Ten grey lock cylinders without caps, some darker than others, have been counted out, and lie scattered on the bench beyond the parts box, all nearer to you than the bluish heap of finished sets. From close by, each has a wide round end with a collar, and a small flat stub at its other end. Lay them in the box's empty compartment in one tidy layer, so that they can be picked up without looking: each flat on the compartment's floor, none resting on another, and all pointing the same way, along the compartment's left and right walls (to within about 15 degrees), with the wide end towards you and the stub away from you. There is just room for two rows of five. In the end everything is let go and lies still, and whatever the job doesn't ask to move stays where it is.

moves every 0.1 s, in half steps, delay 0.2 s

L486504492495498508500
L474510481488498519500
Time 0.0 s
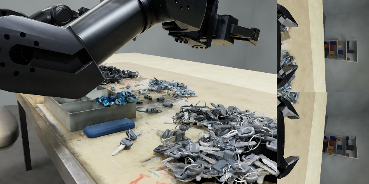C515 R564506415574527562565497424107e457505333 L497508512587528541543499410107e379506449

L465506473487498525500e498494525
L461504471485496528500e510494530
L462502467485498531500
L467500463485498528500
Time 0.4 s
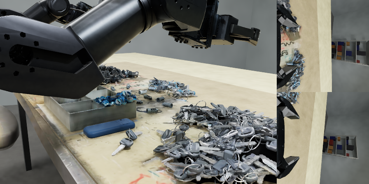C515 R564506415574527562565497424107e457505333 L491512508580546539545498411107e380505451

L473500457483496527500
L473502452483496527500
L468506454484496533500
L459512441480496539500e521470572
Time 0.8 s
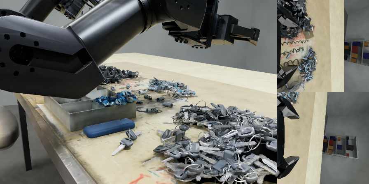C515 R564506415574527562565497424107e457505333 L485514498568566533547496412107e386504454

L458512424476496546500e495454603
L455512413474496550500e465412662
L453518433477494547500e462414648
L443536433478494554500e471392652
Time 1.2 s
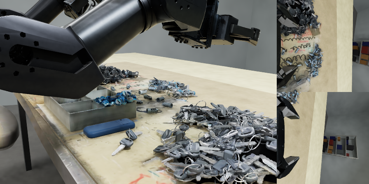C515 R564506415574527562565497424107e457505333 L484514489560575528548495412107e387499465

L454540431483494550500e497384630
L475526454494498532500
L494512449496502521500
L500508436492500521500e551432543
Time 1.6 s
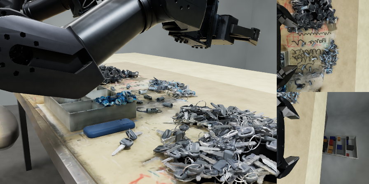C515 R564506415574527562565497424107e457505333 L477518475535592517553495415107e384481490

L502506437492502521500
L505504439493502519500
L508506434493500519500e567456509
L509506437494500517500e564460503
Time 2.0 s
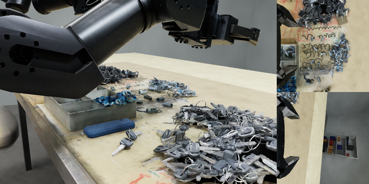C515 R564506415574527562565497424107e457505333 L476520461520598509554497416107e393471496

L507502462496500510500
L507502469497500508500
L505504465496500510500
L505504465496500507500e535478496
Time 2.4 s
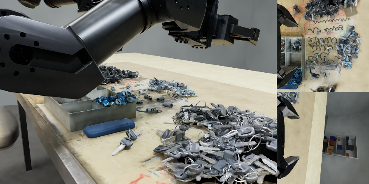C515 R564506415574527562565497424107e457505333 L477521451509599505555499416107e404465497

L506502475497500505500e529474499
L505500484500500504500
L505502484500500504500
L502502485499500506500e523474500
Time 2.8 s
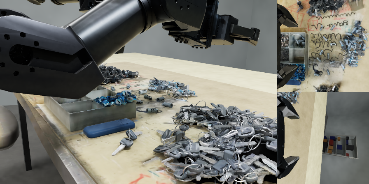C515 R564506415574527562565497424107e457505333 L478522444504600502555499417107e409462496

L502502485e524464503
L505500492501500503500
L503500488
L503500492
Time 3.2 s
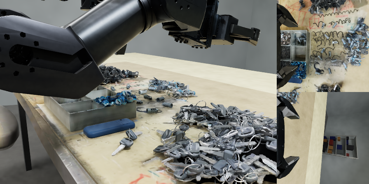C515 R564506415574527562565497424107e457505333 L479522441501600500556500417107e413458495

Le508482503
Le507482504
hold
hold
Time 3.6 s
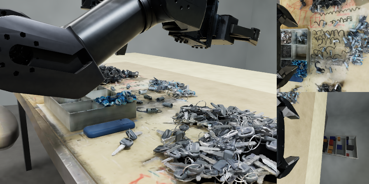C515 R564506415574527562565497424107e457505333 L479522440500600500556500417107e415457495

hold
hold
L510512504500486500484
L521522508500472500484
L524528510499466502472
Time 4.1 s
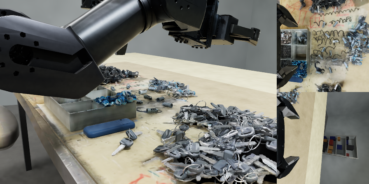C515 R564506415574527562565497424107e457505333 L480522440500600500557500418105e415456495

L524526510499466502481e513492494
L524526510500466500473e517488496
L524524515503468499482
L523526512500468500474
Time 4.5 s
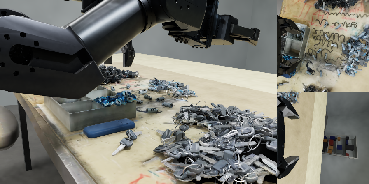C515 R564506415574527562565497424107e457505333 L485528442500600499576500435074e417457493

L522528509500466500482
L522526509500466500473
L524528508500466500481e515512483
L522530509500466500489e516512482
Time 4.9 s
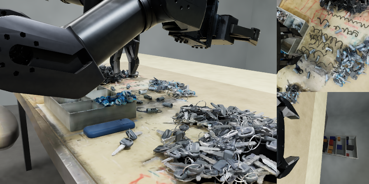C515 R564506415574527562565497424107e457505333 L489533445500600500589500455043e419459491

L518530509499466502500
L515530507499468502500
L512526503500474500500
L511520502500480500500
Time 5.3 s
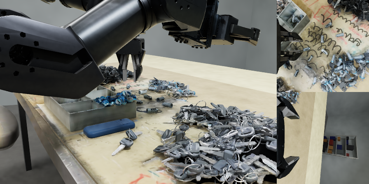C515 R564506415574527562565497424107e457505333 L494538447500600500598500479029e422463487

L506512501500490500500
L505510503500490500500
L505512503500486500500
L506514501498486499500
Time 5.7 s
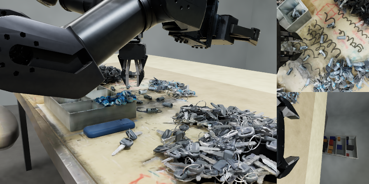C515 R564506415574527562565497424107e457505333 L496542447500600500600500491029e423466484

L504514500498488499500
L503514502499486502500
L503508499499490502500
hold
